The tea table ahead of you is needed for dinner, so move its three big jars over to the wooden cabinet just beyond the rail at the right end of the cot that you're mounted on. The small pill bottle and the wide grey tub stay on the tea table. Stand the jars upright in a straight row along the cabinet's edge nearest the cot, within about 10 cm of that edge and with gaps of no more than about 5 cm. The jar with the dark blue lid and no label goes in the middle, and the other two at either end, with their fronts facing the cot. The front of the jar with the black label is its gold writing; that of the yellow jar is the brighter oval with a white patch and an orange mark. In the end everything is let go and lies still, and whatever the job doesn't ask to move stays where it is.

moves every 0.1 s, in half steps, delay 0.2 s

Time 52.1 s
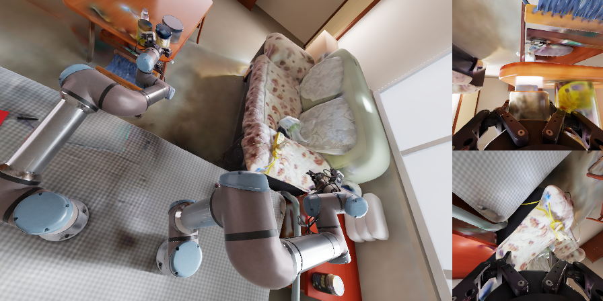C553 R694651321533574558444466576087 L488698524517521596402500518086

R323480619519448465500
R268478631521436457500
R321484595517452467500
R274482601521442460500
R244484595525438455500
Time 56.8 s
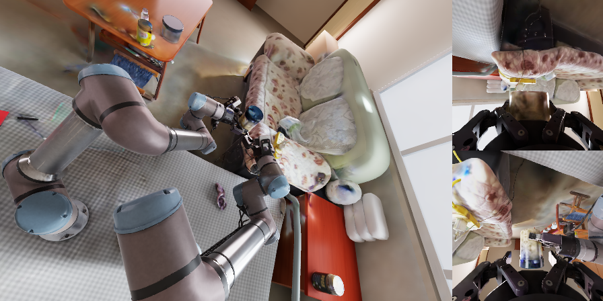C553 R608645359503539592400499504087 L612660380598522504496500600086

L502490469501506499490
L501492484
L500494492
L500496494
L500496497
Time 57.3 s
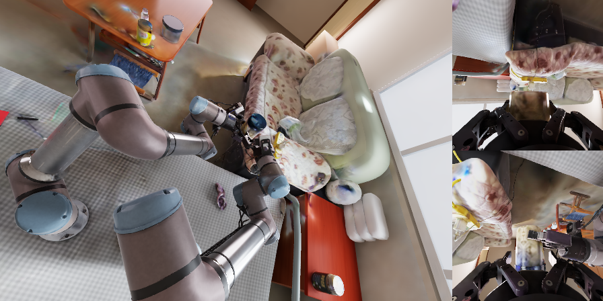C553 R608645359503539592400499504087 L613658370598521497503500600086

L500496497
L500496497
L500496497
L500496497
L500496497
L501496499
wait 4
R500500511
R499500521
R500500530
R500500535
R500500535
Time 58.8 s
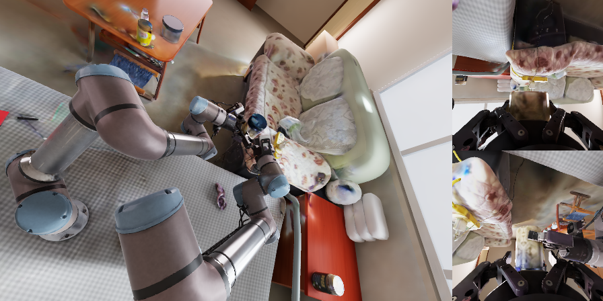C553 R608645360503539592400500504087 L613657370598521496504500600086

R500500535
R498500528
R499500527
R499500524
R501500523
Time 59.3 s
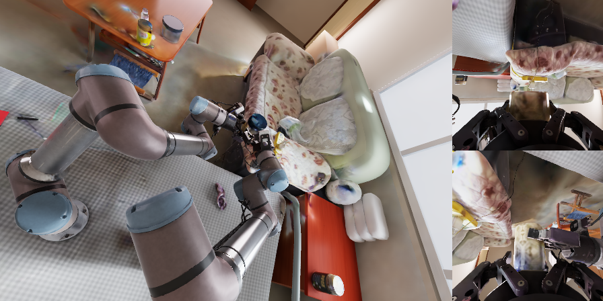C553 R608645365503539592400500504087 L613657370598521496504500600086

R499500521
R499500521
R499500518
R499500518
R499500516
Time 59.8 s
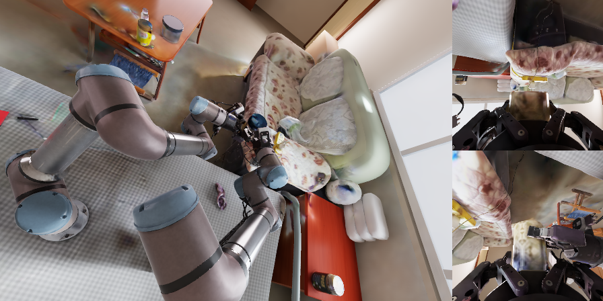C553 R608645368503539592400500504087 L613657370598521496504500600086

R500500514
R499500513
R500500511
R499500510
R499500510
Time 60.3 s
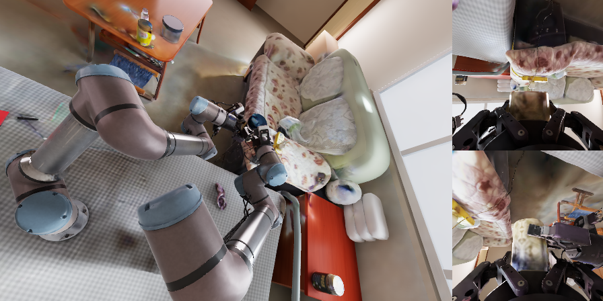C553 R608645370503539592400500504087 L613657370598521496504500600086

R499500510
R499498510
R499498510
R499498510
R499500510
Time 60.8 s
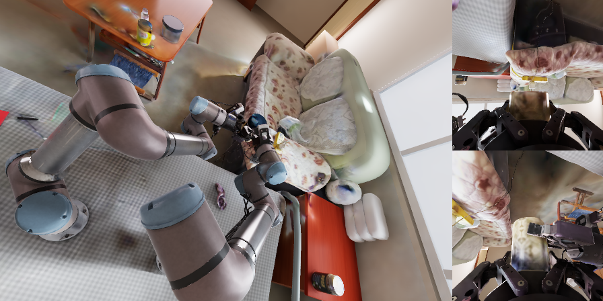C553 R608645372503539592400500504087 L613657370598521496504500600086

R500500508
R500500508
R500500508
R500500506500500500460
R499500504500500500460
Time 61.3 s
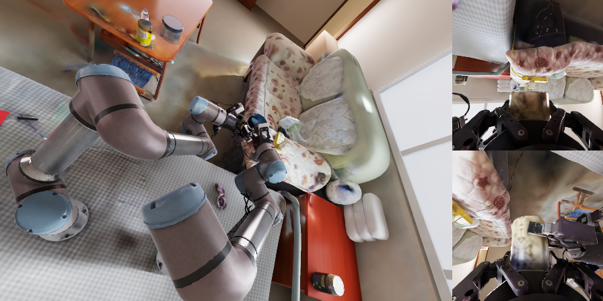C553 R608645373503539592400500504087 L613657370598521496504500600086

R500500503500500500460
hold
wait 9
L499500499500500500514
hold
hold
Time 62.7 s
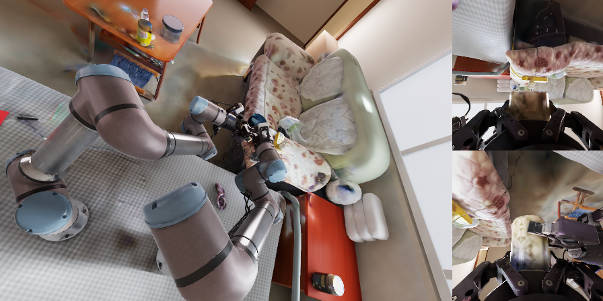C553 R608645374503539592400500504087 L613657370598521496504500600086

hold
hold
hold
hold
hold
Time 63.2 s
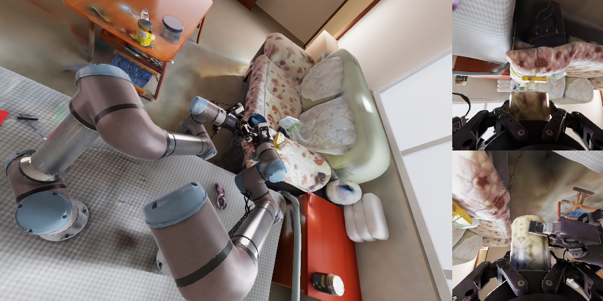C553 R608645374503539592400500504087 L613658370598521496504500600088

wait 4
L494500500
L489498500
L483498501
L479496502
L479496502
L480496503
L483498503
L479492502
L473484502
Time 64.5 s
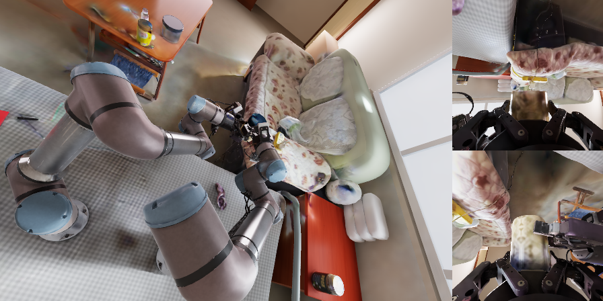C553 R608645374503539592400500504087 L610657369598521496504500600088

L468480502
L475482504
L480488503
L489492503
L494496503
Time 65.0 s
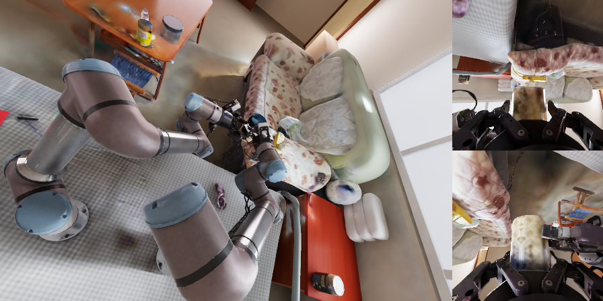C553 R608645374503539592400500504086 L606655370598521496504500600088

L496498502
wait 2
R520504497499506499490
R579512486496520499490
R669522463493542499490
R772536426489568500490
R743530431492560500490
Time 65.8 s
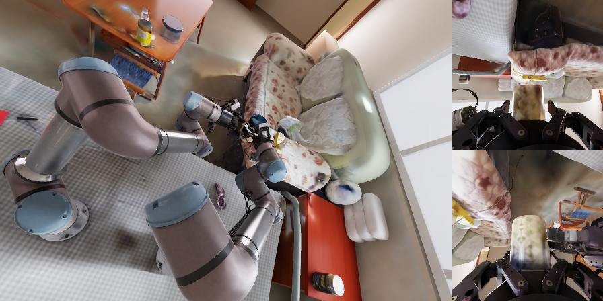C553 R611645373506540592400500507086 L605654370598521496504500600088

R816540382490582502490
R740530402493562502490
R813540338493586502490
R740530366494566500490
R679522394497550500490
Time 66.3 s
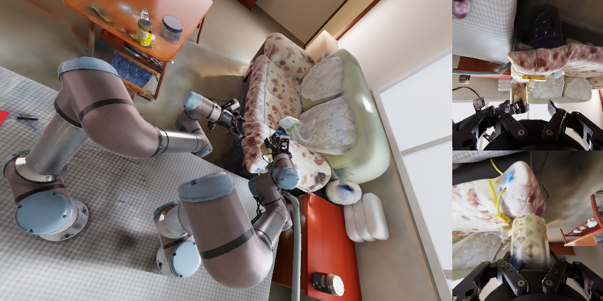C553 R650651361536544582408501540086 L605654370598521496504500600088

R739530327497572500490
R686524357497556500490
R769536256499588499490
R711530298499570499490
R657522341499554499490
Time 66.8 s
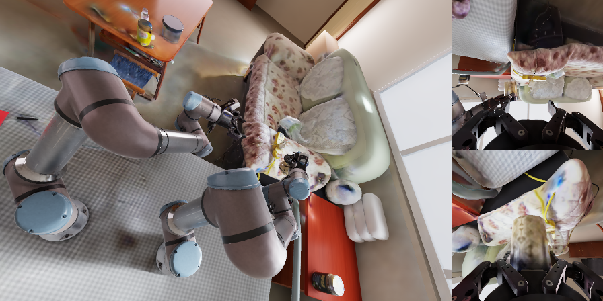C553 R682655343559546566425501566086 L605654370598521496504500600088

R693530262500574497490
R648522310500558497490
R694532202503586494490
R648526260503570494490
R608518314501552496490
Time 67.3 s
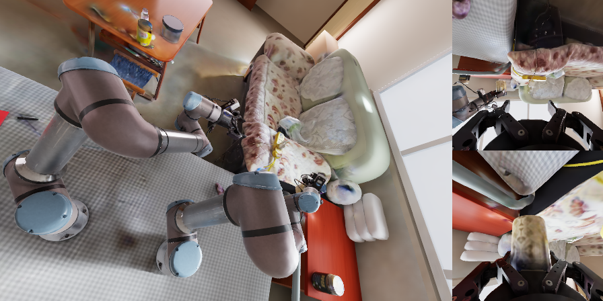C553 R715660309580546538456503590086 L605654370598521496504500600088

R616524250503568494490
R584518305503552494490
R600526224504572493490
R572520283503556494490
R569524242503566491490
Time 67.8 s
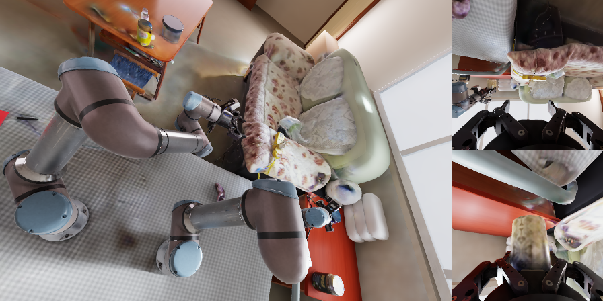C553 R734664274589544509488502599086 L605654370598521496504500600088

R555522245503564491490
R537518299503550491490
R526514338501540493490
R514508398501524496490
R508504439500514497490
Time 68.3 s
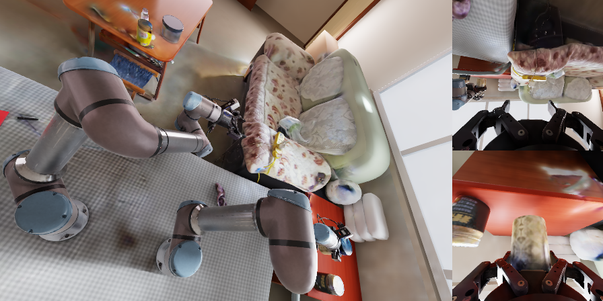C553 R744667241590541483518501598086 L605654370598521496504500600088

R503502467500508497490
R501500484
R501498493
R501498496
hold
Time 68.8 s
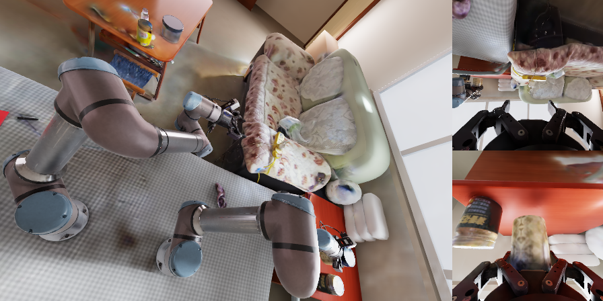C553 R745668229588539474528500596086 L605654370598521496504500600088

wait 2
R498508496
R498518493
R498526493
R496532493
R497532494
R497532494
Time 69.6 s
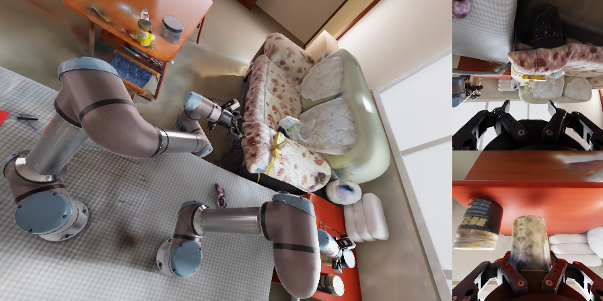C553 R745669228588539473529500596086 L605654370598521496504500600088

R497528494
R497526494
R497524497
R497522497
R497520500
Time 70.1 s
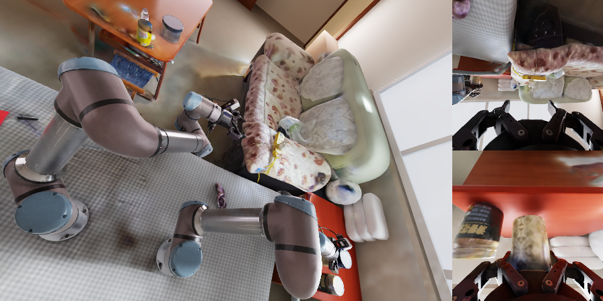C553 R745673227588539473529500596086 L605654370598521496504500600088

R497518500
R499518501
R499516501
R499516501
R499514501
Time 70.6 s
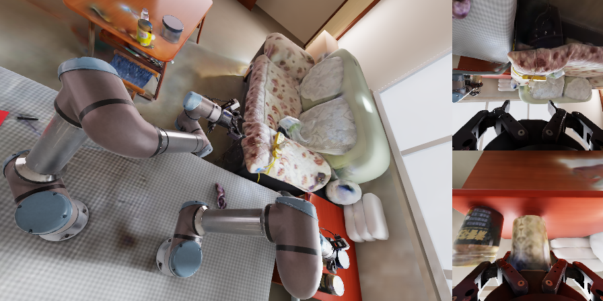C553 R745676226588539473529500596086 L605654370598521496504500600088

R499512501
R499512501
R499512501
R499512501
R499512501
